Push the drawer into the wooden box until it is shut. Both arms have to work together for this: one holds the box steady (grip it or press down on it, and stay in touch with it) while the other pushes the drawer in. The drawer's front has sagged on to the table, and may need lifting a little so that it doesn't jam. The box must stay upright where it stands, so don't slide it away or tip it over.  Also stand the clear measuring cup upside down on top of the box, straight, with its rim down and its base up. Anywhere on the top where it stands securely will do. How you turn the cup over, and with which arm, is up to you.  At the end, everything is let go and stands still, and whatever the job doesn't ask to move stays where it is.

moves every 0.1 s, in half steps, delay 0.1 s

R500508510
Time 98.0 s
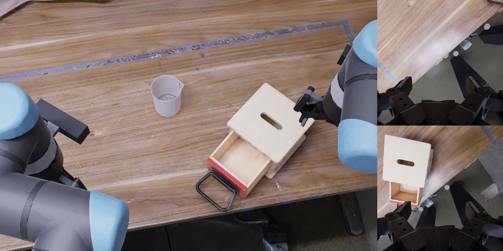C565 R557706340499600501586501449085 L435707315498600500586501448085

R498530540500504500500
R492564578498508500500
R484600607498514500500
R474632619498516500500
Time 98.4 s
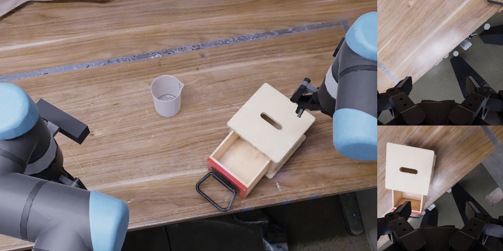C565 R556714352500600501584501445085 L435707315498600500586501448085

R462652615498518500500
R455662601496516499500
R453654578496514499500
R459630553496512499500
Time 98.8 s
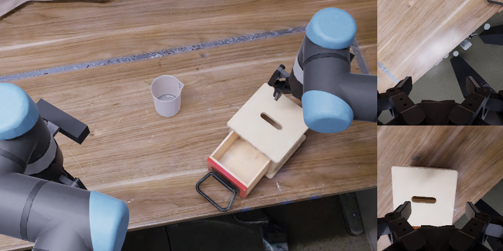C565 R549741371500600501577501437085 L435707315498600500586501448085

R470586527498508500500
R486542507
R496514497
R499506496
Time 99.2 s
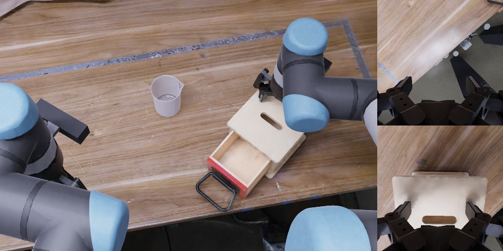C565 R546751375500600501575500434085 L435707315498600500586501448085

R499506496
R499506496
R501504496
hold
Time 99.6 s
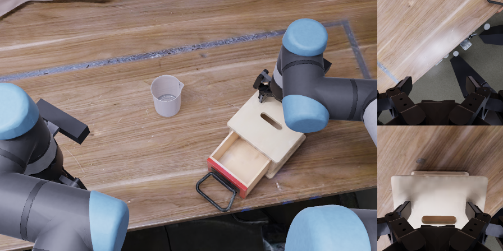C565 R546752375500600500575500434085 L435707315498600500586501448085

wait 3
L502502502
L506508509502496500500
L514516519504492499500
L525528529506486499500
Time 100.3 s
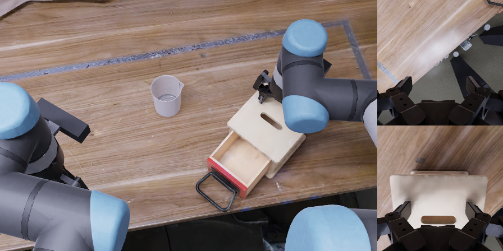C565 R546752375500600500575500434085 L436708317498600501587502450085

L533538539506484499500
L542548545508480500500
L549556549509476498500
L557562550511472496500
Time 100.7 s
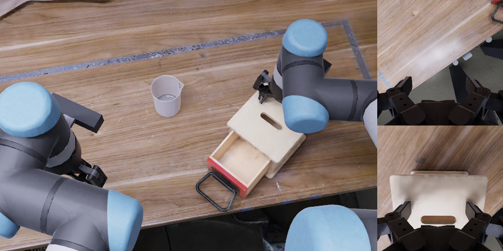C565 R546752375500600500575500434085 L441714324499600505591503459085

L563568552511468494500
L569572551514466493500
L576576546513464488500
L580578539513464486500
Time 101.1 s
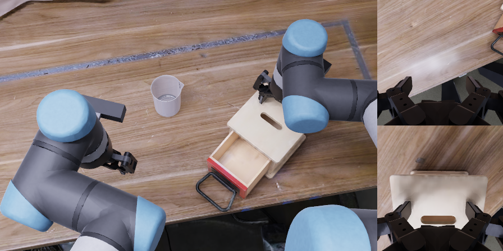C565 R546752375500600500575500434085 L455727334502599515598501481085

L583578531511462486500
L585578523511462484500
L584578517512460482500
L582576507511460478500
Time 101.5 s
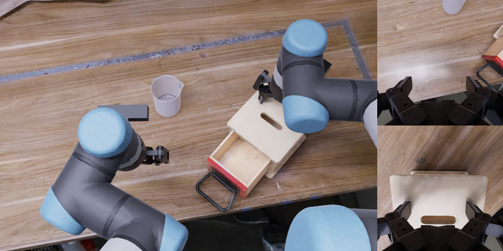C565 R546752375500600500575500434085 L470740340508597524599491505085

L580572498509460477500
L578566489507460475500
L573562484505462475500
L568558477504464472500
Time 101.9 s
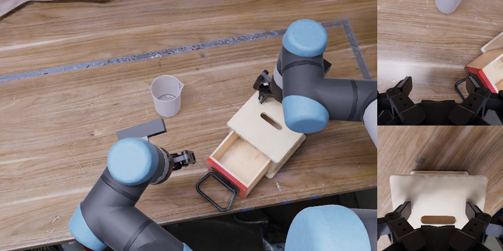C565 R546752375500600500575500434085 L483751339515594531594477526085

L561552472502466472500
L554546466502466472500
L546538464499468473500
L540532465497472475500
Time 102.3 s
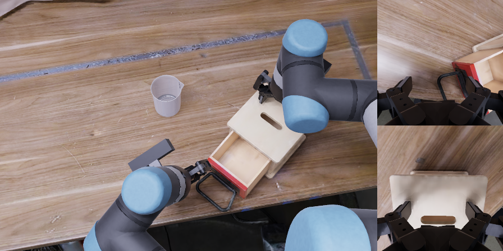C565 R546752375500600500575500434085 L495760334525589538578458546085

L533526466497474477500
L529522467497478477500
L523518468496480479500
L518514471495484483500
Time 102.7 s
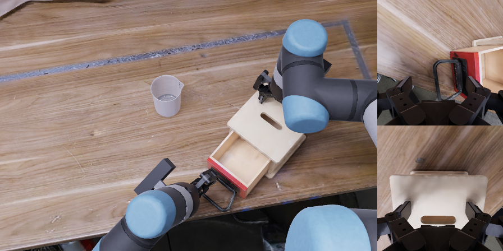C565 R546752375500600500575500434085 L501763329532585541563448558085

L513512476495486487500
L508510481496490491500
L502508488497494493500
L502504492
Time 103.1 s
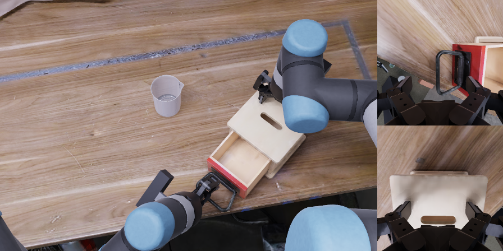C565 R546752375500600500575500434085 L503764326536584541555446563085

L499504496
L498502498
hold
hold
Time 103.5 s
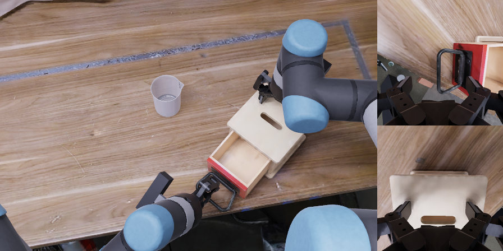C565 R546752375500600500575500434085 L503765325536584541555445564085

hold
L504510503500500500460
L506520509500500500460
L507518507500500500460
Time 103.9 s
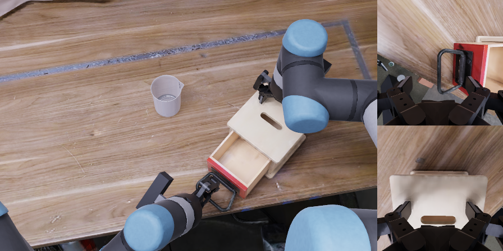C565 R546752375500600500575500434085 L503766326536584541555446564068

L506516509500500500462
L508514510500500500478
L506516509500500500486
L507512507
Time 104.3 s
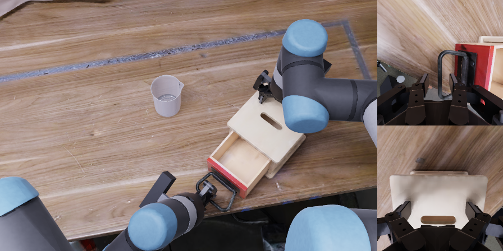C565 R546752375500600500575500434085 L504769327536584541555446564030

R500502500 L505510507
R500504500 L506512509
R500506500 L506512509
R500504500 L507510507
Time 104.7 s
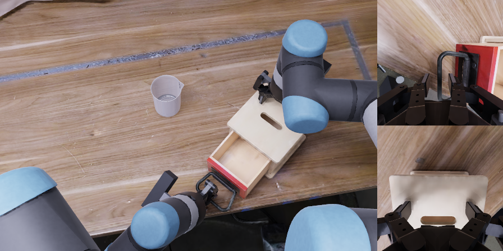C565 R546753375500600500575500434085 L505771328536584541555446564030

R500504500 L505508507
R500504500 L503504505500498500470
R500506500 L501504504500498500470
R500504500 L500500502500498500470
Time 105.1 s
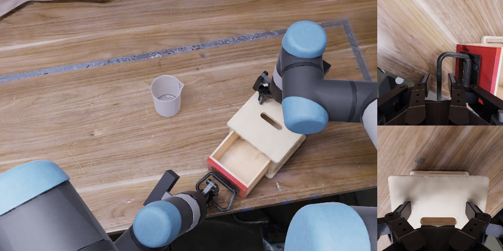C565 R546753375500600500575500434085 L506772329535584541554446564014

R500506498 L500500502500500500486
R500506498 L500498500500500500492
R500508498 L502500500500500500492
R500506498 L500496500500500502492
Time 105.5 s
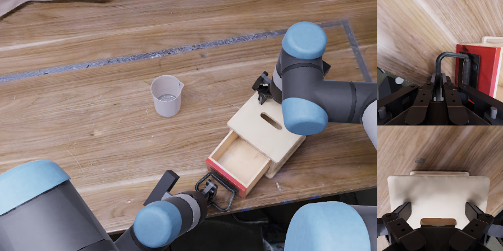C565 R546754375500600500575500434085 L506772329535584541554446564008

R500504498 L500492502497500504492
L500490500495502505492
L502490500495502505492
L502490500495502503492
